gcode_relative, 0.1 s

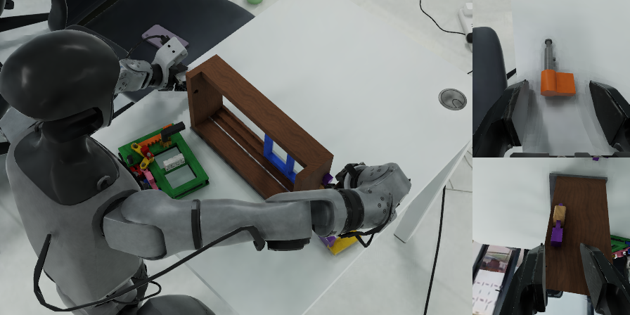R 343 -232 151, 18 56 -81, -98 10 -16, 32. L 414 228 12, 81 -18 -56, -21 -98 1, 57. Camera -168 -475 1054, 40 38 -84, 69 -72 0

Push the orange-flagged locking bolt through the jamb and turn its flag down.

T1 G91 G1 X0.0 Y0.0 Z0.0 A0.0 B0.0 C0.0 S32.5
T2 G91 G1 X0.5 Y-0.1 Z-0.9 A0.1 B0.1 C0.1 S57.9
